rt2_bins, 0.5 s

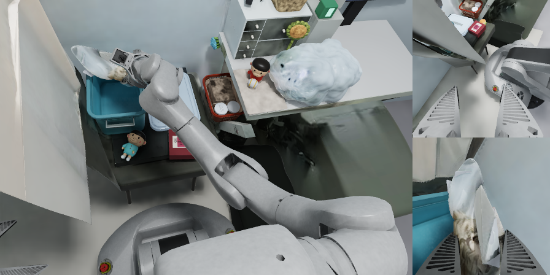R 711 36 192, 68 19 -71, 67 -54 51, 97. L 171 298 345, 32 -34 -88, -88 -46 -14, 97. Camera 37 58 982, 41 -23 -88, -25 -96 14

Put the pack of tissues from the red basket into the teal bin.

0 128 149 121 122 127 145 70 125 126 124 124 132 131 50
